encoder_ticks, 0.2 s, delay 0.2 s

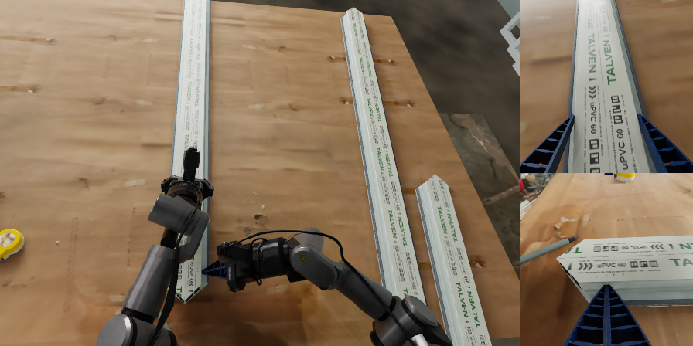R joints -62 -21 44 -73 93 -53 43, 419 178 34, 2 83 -56, 100 -3 0, 0. L joints -62 35 -29 -57 -145 -49 -108, 693 225 41, 77 -4 -63, -10 -99 -5, 79. Camera 145 203 941, 53 -18 -83, -9 -98 15
1347,1805,2554,1214,3105,1440,2539,0,1340,2443,1717,1402,397,1493,816,79

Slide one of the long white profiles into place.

1347,1805,2554,1214,3104,1440,2539,0,1340,2443,1718,1403,400,1493,814,101
